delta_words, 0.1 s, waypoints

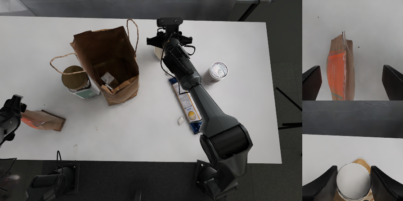R 75 590 368, -3 66 75, 100 0 3, 39. L -433 547 42, -36 88 30, 39 -14 91, 69. Camera 747, 2 99 17, 100 -2 0

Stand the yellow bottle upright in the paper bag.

R up 80 tipaway 5 ccw 1 tipleft 2 close 39 L near 2 tipnear 1 open 1
